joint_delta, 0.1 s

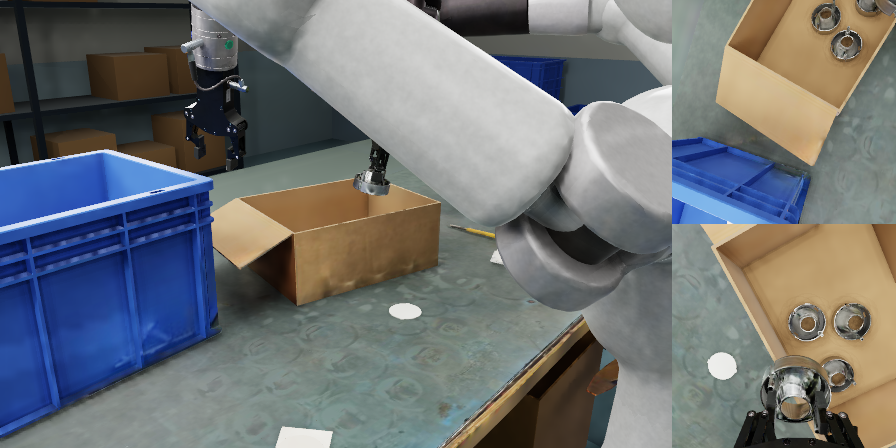R joints 125 10 -136 -53 81 58 59, 555 -79 216, 13 16 -98, 82 -57 1, 34. L joints -133 31 126 -64 -48 47 -72, 561 231 291, 30 -10 -95, -87 -43 -23, 47. Camera -195 628 479, 73 -60 -33, -63 -77 0

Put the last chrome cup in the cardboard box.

R435529483587492447505466 L511478476428475550534510
